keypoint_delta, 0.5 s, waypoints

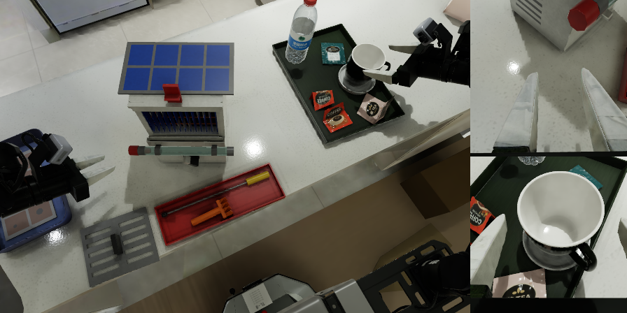R 374 603 515, -64 48 60, 67 -3 74, 98. L -289 602 228, 69 47 55, 68 -16 -71, 34. Camera 717, 0 93 38, 100 0 0

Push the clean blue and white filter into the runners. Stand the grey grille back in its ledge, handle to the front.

R495481473523486527450510445 L508484492484528496468539488
